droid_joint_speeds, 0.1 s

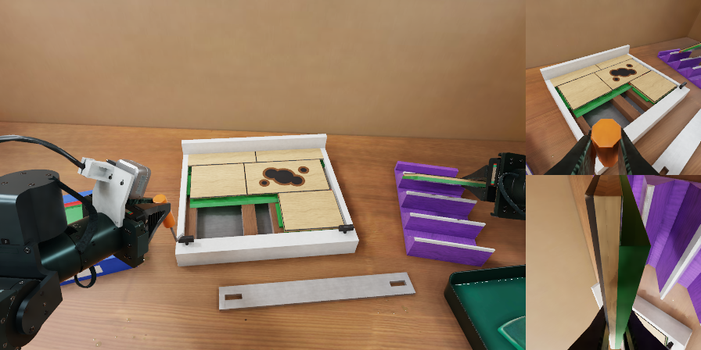R joints -26 102 70 -18 -34 74, 446 -366 148, 72 26 -64, -68 8 -73, 12. L joints -3 58 24 11 29 7, 320 161 190, 80 -50 -34, -50 -86 7, 18. Camera -19 8 590, 72 0 -69, 3 -100 3

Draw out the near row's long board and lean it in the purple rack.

[0.01, -0.02, -0.02, 0.00, 0.01, 0.01, 1.00, 0.00, 0.00, 0.00, 0.00, 0.00, 0.00, 0.98]
